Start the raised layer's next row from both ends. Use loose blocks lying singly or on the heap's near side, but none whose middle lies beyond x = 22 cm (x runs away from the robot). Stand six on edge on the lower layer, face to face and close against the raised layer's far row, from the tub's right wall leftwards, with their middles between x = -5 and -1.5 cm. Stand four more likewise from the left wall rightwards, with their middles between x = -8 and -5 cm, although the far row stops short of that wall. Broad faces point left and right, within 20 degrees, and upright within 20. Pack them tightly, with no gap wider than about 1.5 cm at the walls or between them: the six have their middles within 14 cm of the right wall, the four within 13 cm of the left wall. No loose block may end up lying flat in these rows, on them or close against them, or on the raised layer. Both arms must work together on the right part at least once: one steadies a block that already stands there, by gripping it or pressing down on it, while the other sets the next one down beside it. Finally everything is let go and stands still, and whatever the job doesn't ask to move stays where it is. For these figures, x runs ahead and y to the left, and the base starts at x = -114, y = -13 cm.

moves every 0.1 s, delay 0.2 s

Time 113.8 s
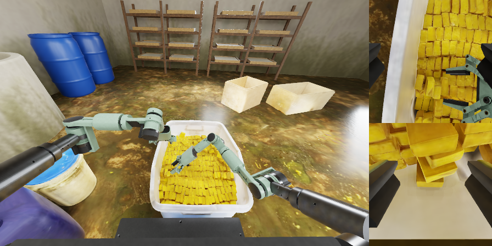C537 R482678369433573487498481402059e576619313 L471635385497591542600499508074e397571347 E500537

R524481498513484487509
R529475499515479484506e507483524
R533473498516475481500e505479527
R535470500514473481500
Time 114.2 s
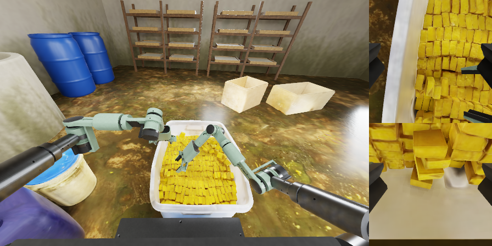C537 R492670368451586488520498402073e577615319 L471635385497591542600499508074e397571347 E500537

R535470499512473481500
R532472499510475482500
R529475499508476484500
R520483500505483489500e489486508
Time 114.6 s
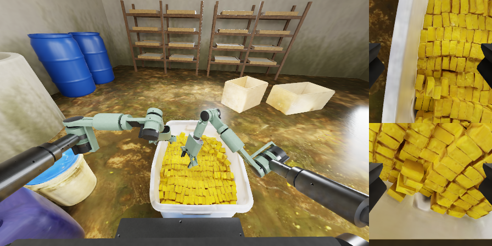C537 R506658367481598491557504418073e577605328 L471635385497591542600499508074e397571347 E500537

R512489501502490493500e489493502
R504495500501496496500
hold
hold
